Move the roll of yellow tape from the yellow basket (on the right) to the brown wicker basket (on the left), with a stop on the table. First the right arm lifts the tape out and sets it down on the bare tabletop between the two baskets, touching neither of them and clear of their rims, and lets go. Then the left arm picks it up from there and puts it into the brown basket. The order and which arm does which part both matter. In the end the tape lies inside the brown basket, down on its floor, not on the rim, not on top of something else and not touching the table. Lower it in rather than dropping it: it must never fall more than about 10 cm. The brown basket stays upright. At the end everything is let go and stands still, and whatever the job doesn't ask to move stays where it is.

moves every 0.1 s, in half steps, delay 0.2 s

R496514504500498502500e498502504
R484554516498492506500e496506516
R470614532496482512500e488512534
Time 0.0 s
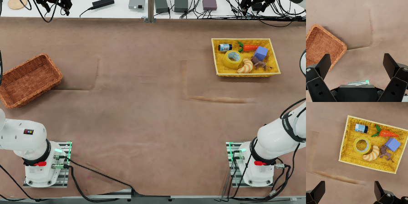C563 R621675454506600495598495520088e630613340 L397677453499600502598501479088e376611334

R453678543494476518500e477522554
R449732543494472520500e465530568
R458762535496470518500e451538573
R478768522500472514500e439542569
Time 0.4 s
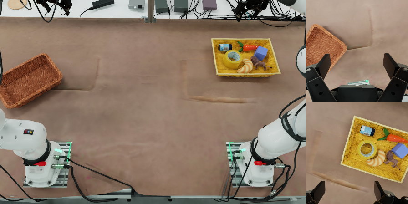C563 R617691458500600494596501528088e629615345 L397677453499600502598501479088e376611334

R504748508506476506500e429542557
R530712498510480500500e427538543
R546668491514484494500e432534527
R550618491514488492500e442526515
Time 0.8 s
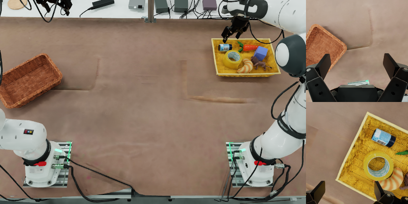C563 R614733462495600493591507542088e620621355 L397677453499600502598501479088e376611334

R540570493512492492500e460514503
R520528496508494496500e478504496
R504504500506498500500
R496492502
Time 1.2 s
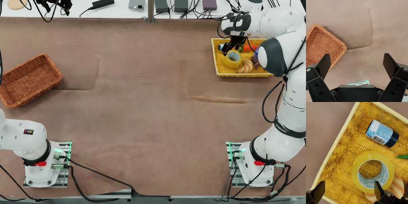C563 R622753460501600498588500548088e612626360 L397677453499600502598501479088e376611334

R494490502
R494492500
R492492498
R494494498
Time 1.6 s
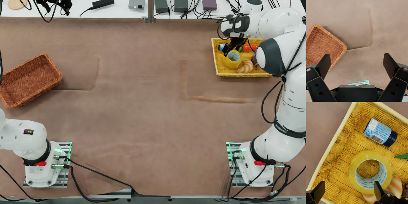C563 R623754460502600499588499548088e611626360 L397677453499600502598501479088e376611334

R494496496
R496496496
R498496496
R500496496
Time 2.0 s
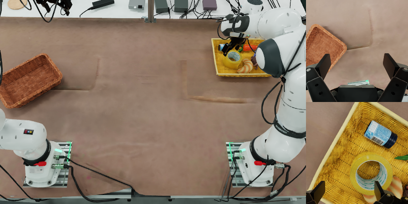C563 R622753461501600500588499548088e611626359 L397677453499600502598501479088e376611334

R500496496
hold
hold
hold
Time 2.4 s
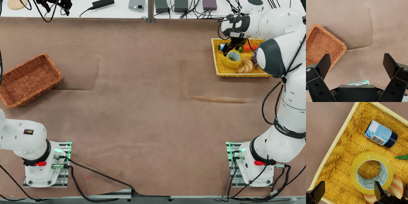C563 R622753460500600500588500548088e611626359 L397677453499600502598501479088e376611334

hold
hold
hold
R504524502500500500466
R508546500500500500466
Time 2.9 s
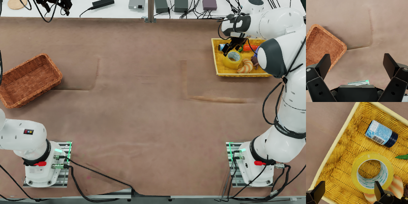C563 R622753460500600500588500548088e611625358 L397677453499600502598501479088e376611334

R510574500500500500466
R512598502498500498483
R512606506
R512604510
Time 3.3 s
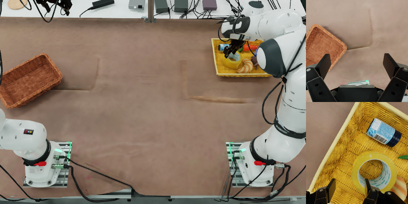C563 R622757459499600501588501548055e610626359 L397677453499600502598501479088e376611334

R510586514
R508566516
R504540518
R502524520
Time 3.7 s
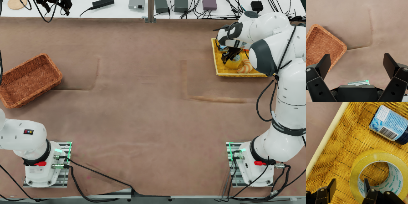C563 R623770457500600500588500548054e608631365 L397677453499600502598501479088e376611334

R502516520
R502514520
R502516518500500500460
R502518516500500500460
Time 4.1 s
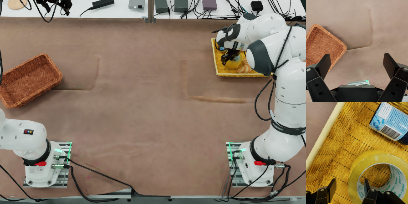C563 R624772457501600500588500548054e607633366 L397677453499600502598501479088e376611334

R502518514498500500460
R504516510498500500462
R502498506498500500478
R500480500498500500480
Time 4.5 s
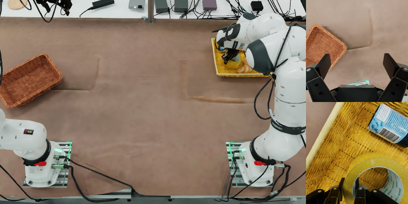C563 R624773459500600500588500548022e607634367 L397677453499600502598501479088e376611334

R500446500498500500480
R500414496498500500480
R488388490
R474372478
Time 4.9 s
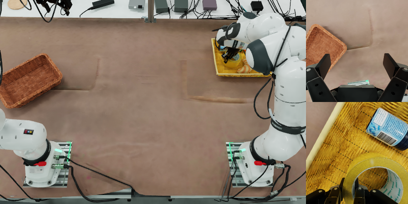C563 R624771461500600501588500548021e608634367 L397677453499600502598501479088e376611334

R464388470
R464412466
R478446464
R494472464496502496490
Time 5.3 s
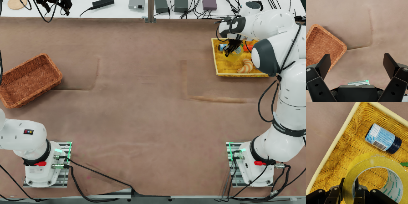C563 R621757463499600502587500549021e609629362 L397677453499600502598501479088e376611334

R504484464496502496490
R508488466496502496490
R506484470496502496490
R506482472496502496490
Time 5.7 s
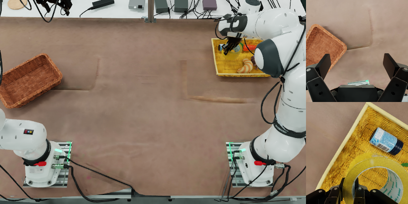C563 R618754462498600501587501549021e610627360 L397677453499600502598501479088e376611334

R502482474
R498484480
R496490486
R498494494
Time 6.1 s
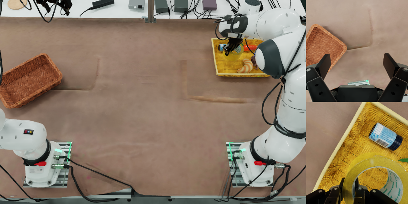C563 R619753460500600500587500549021e610626358 L397677453499600502598501479088e376611334

hold
R502504504
R502504504
R502504504
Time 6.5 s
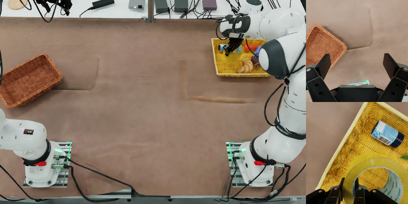C563 R619752458499600500587501549021e611624357 L397677453499600502598501479088e376611334

R502504506
R502504506
R502504506
R502504506
R502504506
R480504502
R456504495
R428504491
R408502487
R400502483
R400502483
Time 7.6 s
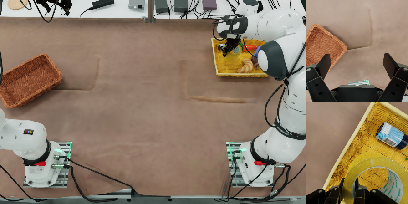C563 R613752457500600499588501548021e610624356 L397677453499600502598501479088e376611334

R404500483
R406500483
R408498485
R406498487
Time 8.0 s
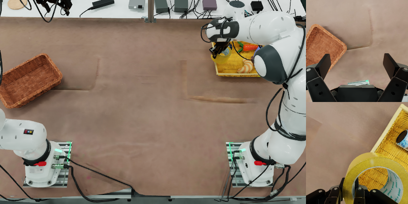C563 R598753454500600499587500549021e606624353 L397677453499600502598501479088e376611334

R406498489
R404498489
R404500489
R404500489
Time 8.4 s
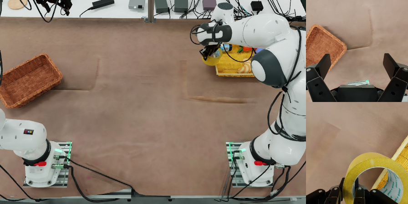C563 R583752450500600499587501549021e602624351 L397677453499600502598501479088e376611334

R404502489
R404502489
R404502489
R404502489
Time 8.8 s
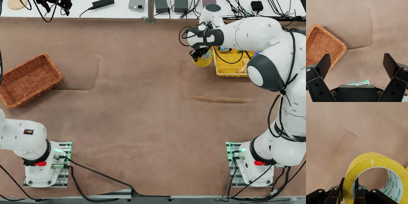C563 R569752447499600500587501549021e598625349 L397677453499600502598501479088e376611334

R404502489
R402504489
R402504489
R400504489
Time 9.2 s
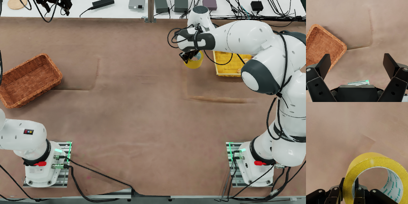C563 R555752444500600500587500549021e594627348 L397677453499600502598501479088e376611334

R398504489
R398504489
R396504489
R396504489
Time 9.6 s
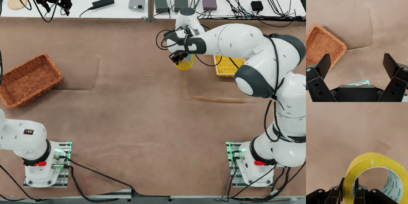C563 R541752442501600500587499549021e589630348 L397677453499600502598501479088e376611334

R394506489
R394506489
R392508487
R390510487
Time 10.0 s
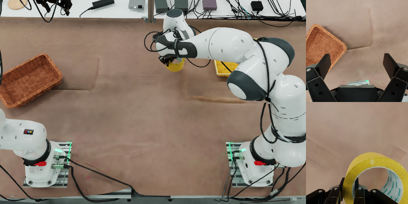C563 R527752439501600501587499549021e584635347 L397677453499600502598501479088e376611334

R390514487
R390520487
R392530487
R394540487
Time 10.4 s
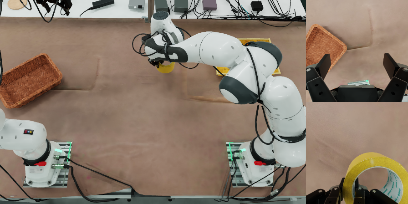C563 R513752436502600501587498549021e578640348 L397677453499600502598501479088e376611334

R402556489
R410570491
R430578493
R448582497
